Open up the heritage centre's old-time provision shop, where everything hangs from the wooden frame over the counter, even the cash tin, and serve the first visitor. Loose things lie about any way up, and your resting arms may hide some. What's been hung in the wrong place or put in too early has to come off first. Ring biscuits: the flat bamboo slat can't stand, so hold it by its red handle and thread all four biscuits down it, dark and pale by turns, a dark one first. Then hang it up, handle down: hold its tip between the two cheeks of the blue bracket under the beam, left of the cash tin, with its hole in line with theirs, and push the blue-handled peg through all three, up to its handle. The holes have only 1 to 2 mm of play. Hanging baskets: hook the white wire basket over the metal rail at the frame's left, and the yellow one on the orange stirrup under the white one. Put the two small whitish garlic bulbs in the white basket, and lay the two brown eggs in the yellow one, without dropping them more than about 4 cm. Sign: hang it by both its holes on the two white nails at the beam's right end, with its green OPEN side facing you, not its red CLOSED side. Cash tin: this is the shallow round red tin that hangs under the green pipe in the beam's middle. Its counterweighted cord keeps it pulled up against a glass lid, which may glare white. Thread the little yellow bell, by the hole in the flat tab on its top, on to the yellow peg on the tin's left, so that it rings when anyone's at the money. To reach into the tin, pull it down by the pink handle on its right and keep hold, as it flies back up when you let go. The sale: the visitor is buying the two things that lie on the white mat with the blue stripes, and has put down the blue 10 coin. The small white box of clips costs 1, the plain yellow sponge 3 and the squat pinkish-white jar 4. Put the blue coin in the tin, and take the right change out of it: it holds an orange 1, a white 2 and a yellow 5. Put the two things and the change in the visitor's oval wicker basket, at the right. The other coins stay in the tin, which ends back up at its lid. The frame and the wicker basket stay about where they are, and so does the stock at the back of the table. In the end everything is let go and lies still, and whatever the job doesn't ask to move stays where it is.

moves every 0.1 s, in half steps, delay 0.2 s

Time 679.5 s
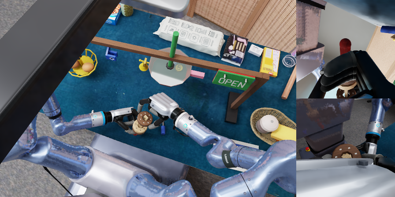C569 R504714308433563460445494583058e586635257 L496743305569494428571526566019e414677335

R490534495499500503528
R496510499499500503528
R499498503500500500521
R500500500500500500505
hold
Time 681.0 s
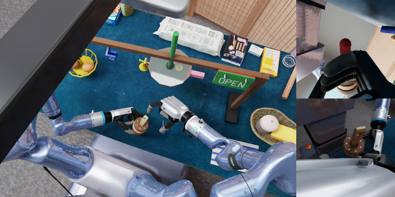C569 R516722308431563463449495586072e587639255 L496743305569494428571526566019e414677335

R558510462499526496500
R557512462499526496500
R557512464497526497500
R560512465497528497500
R558512466497526497500
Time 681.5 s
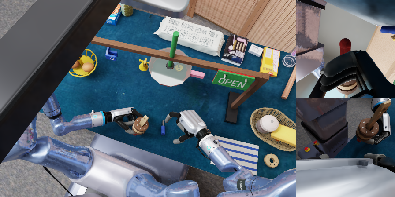C569 R531725298427565478469498595072e590637240 L496743305569494428571526566019e414677335

R558512466497526497500
R560514467498526494500
R561514469498526494500
R562514471499524496500
R564516470497526497500
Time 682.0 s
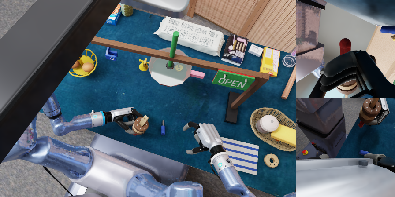C569 R546728290426567494492501600072e590637229 L496743305569494428571526566019e414677335

R562516471496526495500
R563518473498524494500
R566518472498526494500
R563518473497526497500
R563520473497526497500
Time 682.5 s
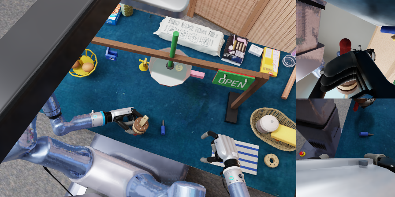C569 R562732282429570509515503599072e589638221 L496743305569494428571526566019e414677335

R563522475499526496500
R563522475498524494500
R564520477496524495500
R565520480499526496500
R565522480499526496500
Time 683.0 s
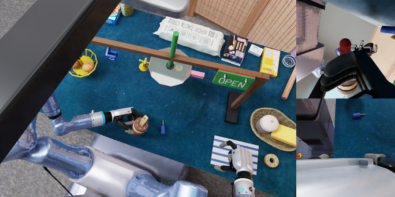C569 R579738275436573522537504593072e588641216 L496743305569494428571526566019e414677335

R566522482499526496500
R567520484499526496500
R565520485498526494500
R566522489498526494500
R567522492499526496500
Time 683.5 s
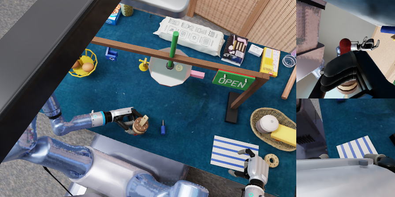C569 R596743270445576535558504582072e588645213 L496743305569494428571526566019e414677335

R567522492499524496500
R567520497499524496500
R566518501499526496500
R565518504499524496500
R567518508499524496500
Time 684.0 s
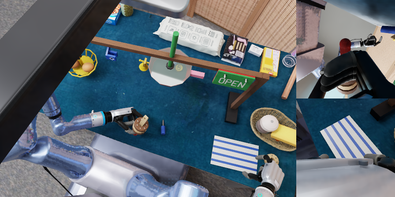C569 R612748268456579544573503568072e588650213 L496743305569494428571526566019e414677335

R567516510499526496500
R562514512499524498500
R539510507500514500500
R531506508500512500500
R531508510500512500500
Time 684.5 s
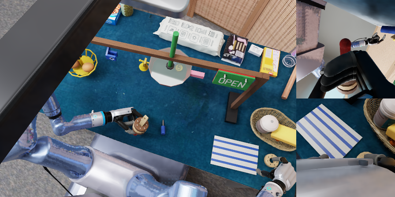C569 R629753269470581551587501550072e590655218 L496743305569494428571526566019e414677335

R532506512499512498500
R524506508499510498500
R518504508500508500500
R515504505
R513504506500504500500
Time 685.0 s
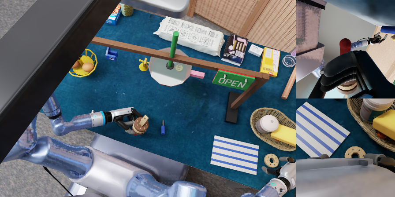C569 R637754270477582553592500540072e591657221 L496743305569494428571526566019e414677335

R513504506500506500500
R514504508
R513502506500504500500
R506502504
R500500506
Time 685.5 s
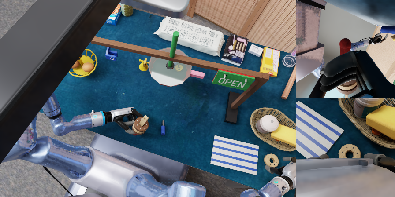C569 R641755270479582553593500537072e591658223 L496743305569494428571526566019e414677335

R499500504
R499500504
hold
hold
hold
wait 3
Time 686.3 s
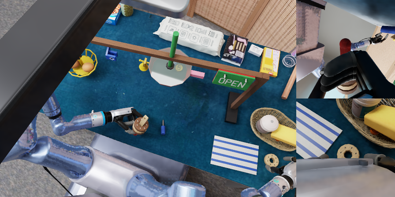C569 R641755271479582553593500536072e591659224 L496743305569494428571526566019e414677335

R500516506
R502528510
R498530511
R500516506
R501514504
R502514506
R498516507
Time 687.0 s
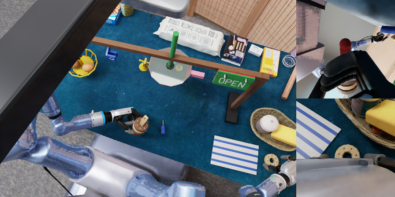C569 R641760273479582553593500536072e591663225 L496743305569494428571526566019e414677335

R500514506
R501514504
R500512506
R499510504
R499504503502500499460
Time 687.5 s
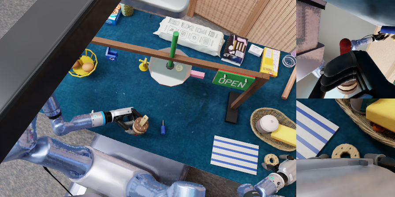C569 R642764274480582553593500536073e590667226 L496743305569494428571526566019e414677335

R498502501502500499460
R500500500500500500460
R502498499500500500460
R502500499500500500460
hold
